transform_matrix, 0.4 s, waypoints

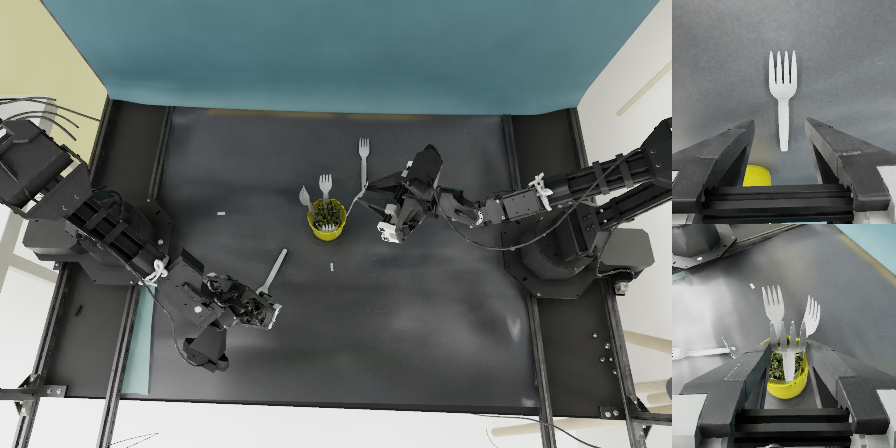R 46 -57 207, 34 87 -37, 92 -39 -8, 24. L -125 164 68, 30 -14 -94, 40 92 0, 37. Camera -307 -13 951, 36 1 -93, 3 -100 0
right matrix: 0.217 0.916 0.338 0.046 0.308 -0.393 0.867 -0.057 0.926 -0.084 -0.367 0.207; gripper: 0.024
left matrix: -0.863 0.403 0.304 -0.125 0.379 0.915 -0.137 0.164 -0.333 -0.003 -0.943 0.068; gripper: 0.037

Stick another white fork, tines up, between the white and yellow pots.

right matrix: 0.168 0.928 0.331 0.037 0.304 -0.369 0.878 -0.048 0.938 -0.047 -0.344 0.202; gripper: 0.000
left matrix: -0.864 0.402 0.303 -0.125 0.378 0.916 -0.136 0.164 -0.332 -0.003 -0.943 0.068; gripper: 0.038
